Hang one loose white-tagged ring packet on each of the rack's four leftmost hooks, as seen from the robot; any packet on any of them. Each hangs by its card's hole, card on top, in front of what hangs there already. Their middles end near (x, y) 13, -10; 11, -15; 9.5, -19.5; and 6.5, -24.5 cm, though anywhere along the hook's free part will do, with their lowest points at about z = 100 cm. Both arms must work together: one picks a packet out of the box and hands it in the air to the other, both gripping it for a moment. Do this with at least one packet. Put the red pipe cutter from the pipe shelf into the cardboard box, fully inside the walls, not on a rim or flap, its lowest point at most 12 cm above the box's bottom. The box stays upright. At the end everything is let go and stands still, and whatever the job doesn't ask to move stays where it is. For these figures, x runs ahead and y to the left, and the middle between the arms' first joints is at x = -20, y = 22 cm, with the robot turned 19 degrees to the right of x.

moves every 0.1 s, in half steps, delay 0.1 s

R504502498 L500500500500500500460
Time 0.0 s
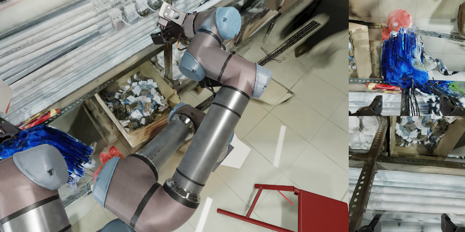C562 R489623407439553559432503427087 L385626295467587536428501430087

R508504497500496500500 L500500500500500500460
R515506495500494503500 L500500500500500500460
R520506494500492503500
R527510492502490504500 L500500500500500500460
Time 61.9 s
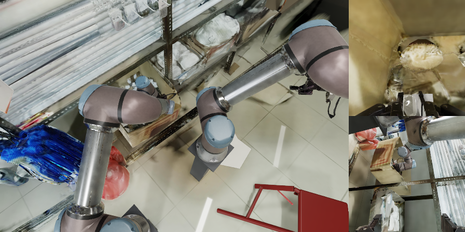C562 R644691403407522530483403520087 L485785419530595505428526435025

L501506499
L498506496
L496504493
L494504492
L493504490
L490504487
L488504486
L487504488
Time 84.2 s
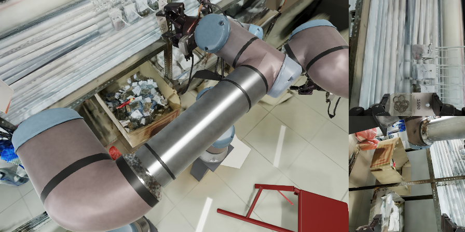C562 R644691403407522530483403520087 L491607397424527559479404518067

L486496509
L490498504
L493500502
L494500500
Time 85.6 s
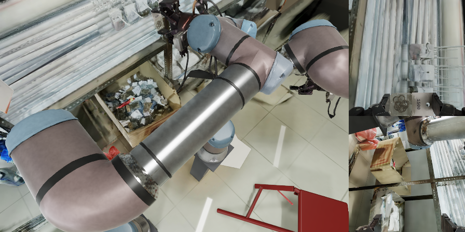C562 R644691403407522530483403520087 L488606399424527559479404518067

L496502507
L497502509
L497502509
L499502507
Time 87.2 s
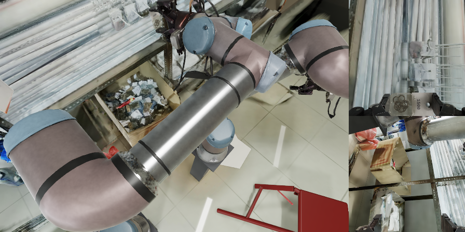C562 R644691403407522530483403520087 L486607402424527559479404518067

L492504512
L489502514
L488500519
L486500520
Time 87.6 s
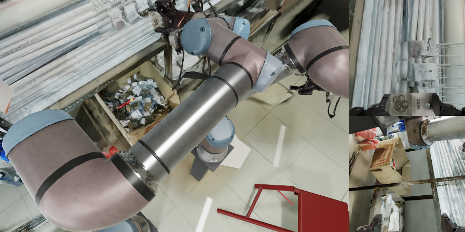C562 R644691403407522530483403520087 L485608403424527559479404518067

L486500520
L485500522
L483500520
L488502516
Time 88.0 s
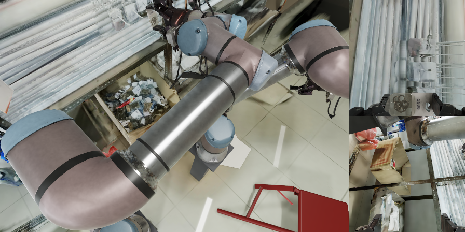C562 R644691403407522530483403520087 L483607405424527559479404518067

L492502512
L496502507
L499502504
hold
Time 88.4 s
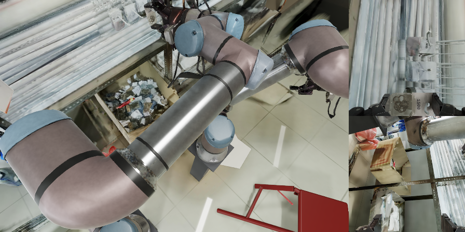C562 R644691403407522530483403520087 L482607407424527559479404518067

hold
hold
hold
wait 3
L501500499500500500516
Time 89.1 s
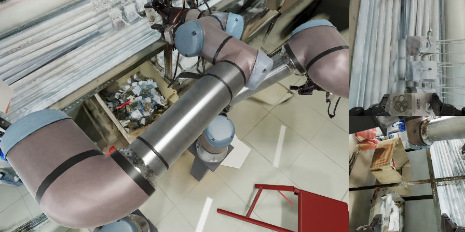C562 R644691403407522530483403520087 L482608407424527559480404518067

L503500497500500500516
L511500488500500500516
L519500480500500500516
L540498455499500499516
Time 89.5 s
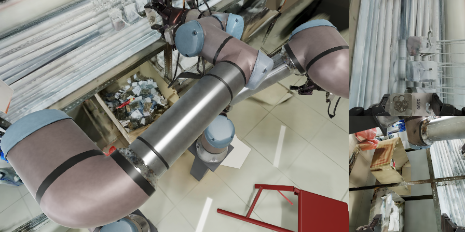C562 R644691403407522530483403520087 L482608407424527559480404518074

L559498432
L572508414501500496500
L578518403504502496500
L564556409510504487500
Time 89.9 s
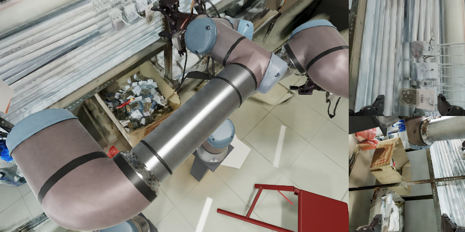C562 R644691403407522530483403520087 L488609400424528559479404519082

L552590420517506480500
L532630431522508471500
L520656442526510464500
L509674450529510461500
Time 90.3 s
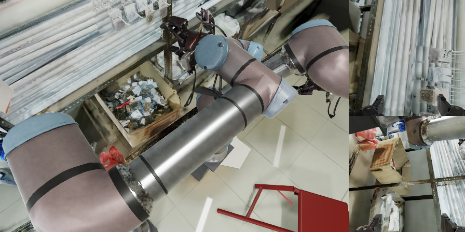C562 R644691403407522530483403520087 L495618390428530562473405513082

L502684455529510458500
L492692459527508454500
L484698462526504453500
L471704467523496447500
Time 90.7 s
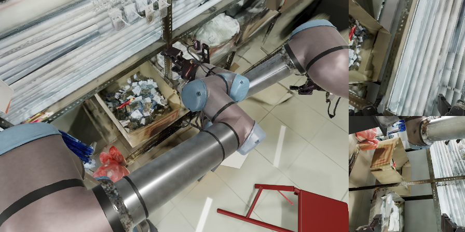C562 R644691403407522530483403520087 L496640385436533569457410504082

L460708470520490442500
L446710476514482436500
L433712483508476433500
L423710490504470429500
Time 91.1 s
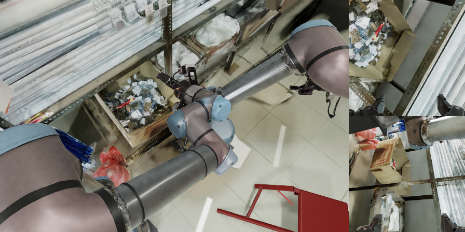C562 R644691403407522530483403520087 L492666381442542570437423494082

L416708495500466428500
L411706498497462425500
L408704501495462424500
L407702502493460424500
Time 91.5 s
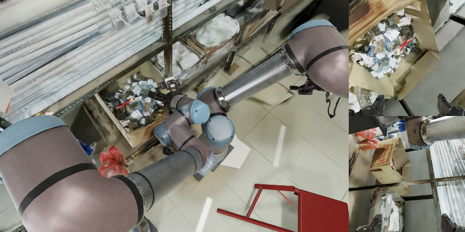C562 R644691403407522530483403520087 L482691381448558562418445484082

L407702505493460424500
L411702512484460430500
L414704518477460434500
L422704533461462446500
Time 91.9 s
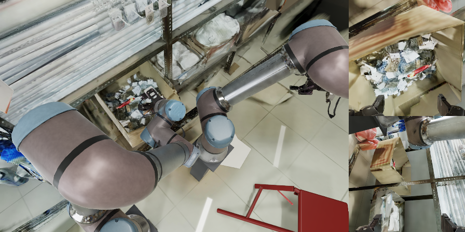C562 R644691403407522530483403520087 L471716381459576551409471471082

L430702547447462455500
L439700561431466468500
L445698569419470475500
L453684563416478481500
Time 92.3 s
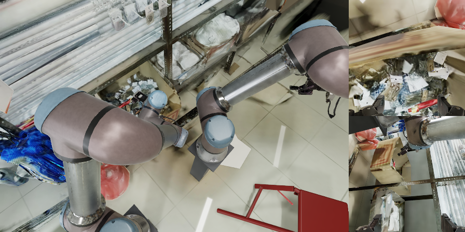C562 R644691403407522530483403520087 L462741386469591528410482461082

L460672553416484481500
L472656518424496475500
L481644485433506469500
L493634441444518457500
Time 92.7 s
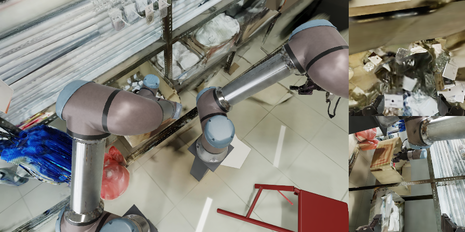C562 R644691403407522530483403520087 L458762393476597493411476462082

L501626409451528450500
L506608401461530449500
L509594401466530451500
L508572419476524461500
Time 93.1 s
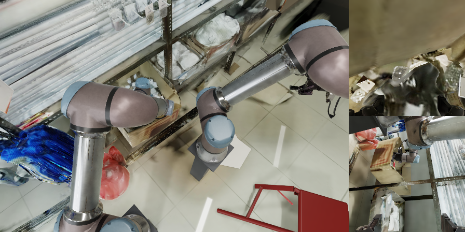C562 R644691403407522530483403520087 L457777384493596473404486476082

L507554435482518469500
L505534457488512480500
L504520476493506487500
L501510487496504493500
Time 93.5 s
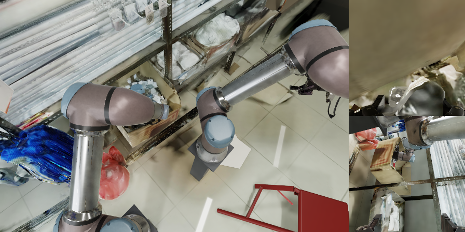C562 R644691403407522530483403520087 L458785375503594465401498485082

L501506493
hold
hold
hold
